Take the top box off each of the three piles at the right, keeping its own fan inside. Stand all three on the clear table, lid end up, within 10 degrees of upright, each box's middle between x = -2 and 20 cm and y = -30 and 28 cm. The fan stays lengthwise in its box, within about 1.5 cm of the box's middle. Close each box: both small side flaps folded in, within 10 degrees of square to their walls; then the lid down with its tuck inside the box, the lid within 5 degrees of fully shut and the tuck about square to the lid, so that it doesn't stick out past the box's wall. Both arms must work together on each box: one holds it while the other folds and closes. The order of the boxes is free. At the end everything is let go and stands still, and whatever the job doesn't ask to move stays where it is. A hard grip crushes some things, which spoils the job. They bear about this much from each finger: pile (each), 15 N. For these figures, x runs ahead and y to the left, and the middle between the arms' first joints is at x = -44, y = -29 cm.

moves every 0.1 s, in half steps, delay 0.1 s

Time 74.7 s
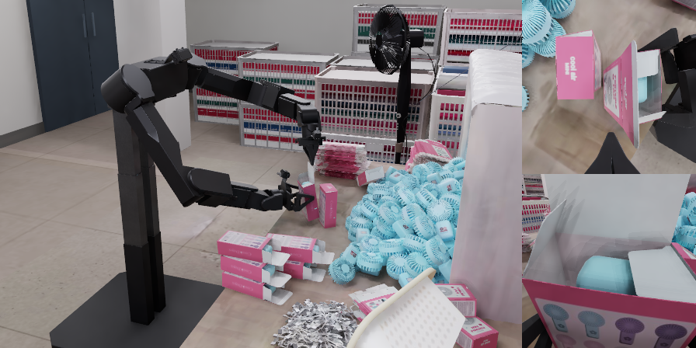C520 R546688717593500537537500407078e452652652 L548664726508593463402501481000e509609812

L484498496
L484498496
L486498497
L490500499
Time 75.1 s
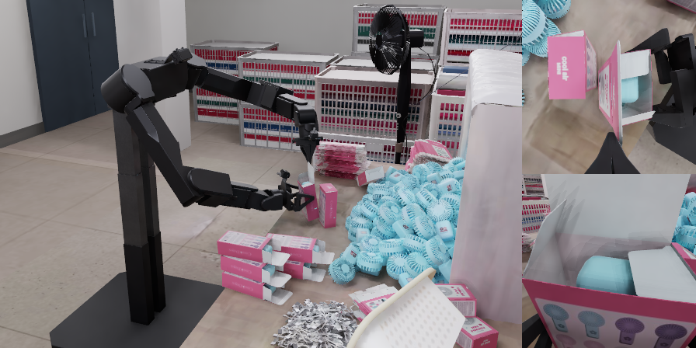C520 R546688717593500537537500407078e452652652 L546664726508593463402501481000e508609813

L494500497
hold
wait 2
R500502500493500513500 L531494502
R500504500486502523500 L555490506
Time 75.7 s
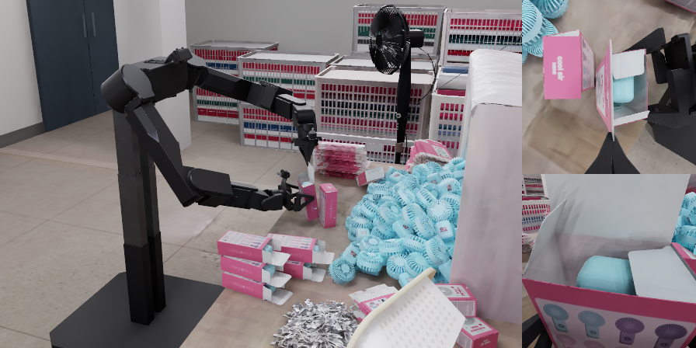C520 R545689717593504537537500407078e452652651 L544664726507593463402501482000e508609813

R500486503492500511500 L564490509500494500500
R503482506496498504500 L549486498
R500498506496498507500 L530490490
R499508501 L518494490
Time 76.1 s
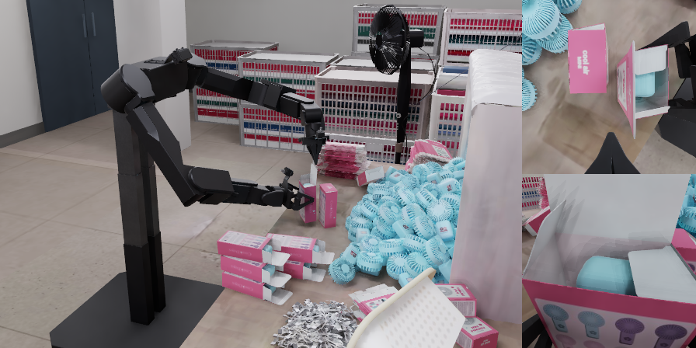C520 R545691717592516536537498407078e453650650 L552664728508593465402501482000e509608812

R500508500 L514492494
R503514497 L508492494
R501522496 L508494494
R500518497499502501514 L508492494
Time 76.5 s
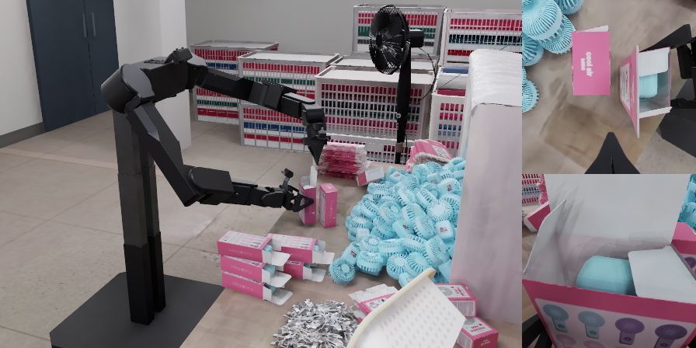C520 R545692716592517536537497407078e453650650 L553664728508593465402501481000e510608811

R499510504500500503512 L508492494
R499504510501498501507 L506494494
R497506509 L501498496
R497508506
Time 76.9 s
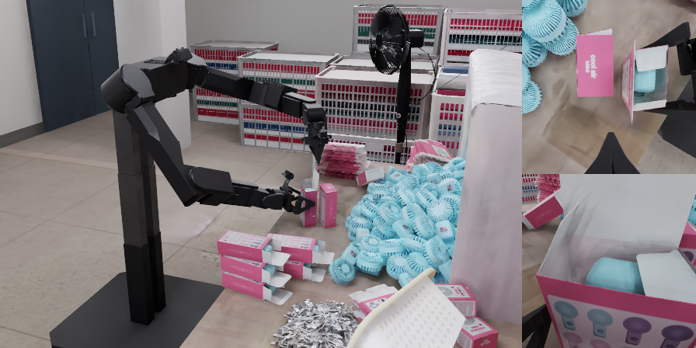C520 R546693715592517536537497407089e453650650 L554663728509593464402502481000e510607810

R497508506
R499502504504500493500
R499500504510500484500
R497506503512500484500
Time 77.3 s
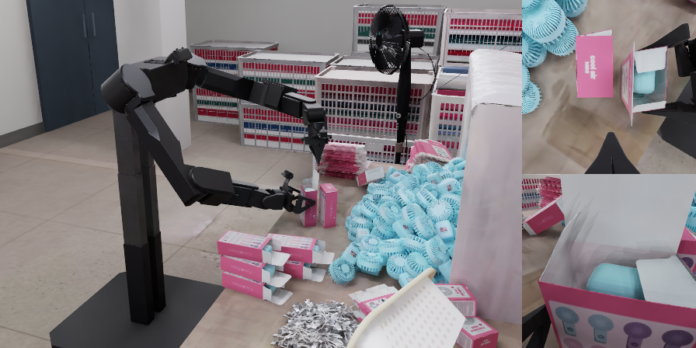C520 R546692716592511537537497407089e453650651 L554663727509593464402502481000e510607810

R494514500512500484500
R497514494507502493500
R498516493
R499506496
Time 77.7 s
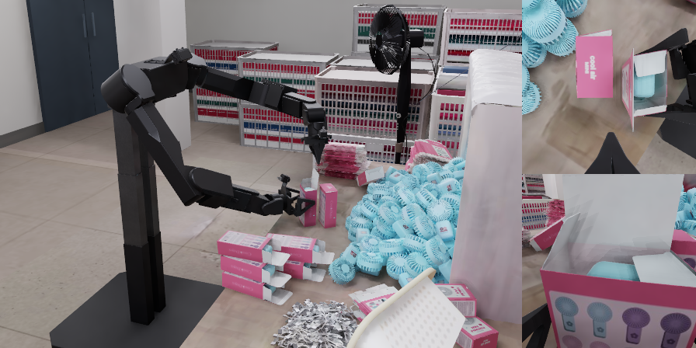C520 R546692717593500538538499407089e453652654 L554663727508593464402502481000e510607810

R499504496
R497504497
R497504497500502500495
R499504499500500500495
R499502499500500500494
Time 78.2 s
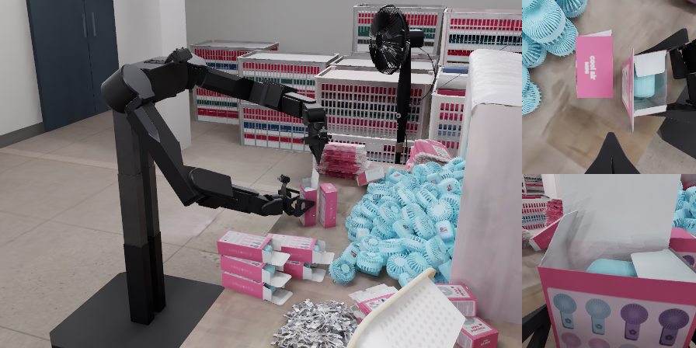C520 R546693717593500538538500407086e453652654 L554663727508593464402502481000e510607810

R500500497500500500494
R500500500500500500494
R500500500500500500494
hold
